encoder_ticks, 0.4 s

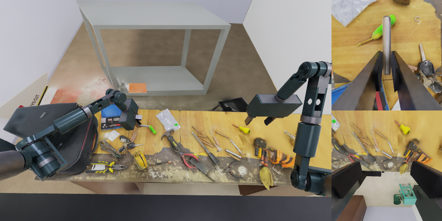R joints -71 73 100 -113 18 134 -4, 465 -412 312, -1 1 -100, 2 -100 -1, 80. L joints -120 -92 136 -55 -37 68 60, 574 138 73, -2 -34 -94, -100 7 0, 12. Torso joints 392. Base. Camera 111 -3 889, 57 -2 -82, 1 -100 3
1235,2882,3185,764,2249,3574,2001,80,688,997,3598,1421,1624,2822,2733,12,392,0,0,2048

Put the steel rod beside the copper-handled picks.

1235,2882,3185,764,2249,3574,2001,80,670,991,3586,1487,1606,2797,2786,0,392,0,0,2048
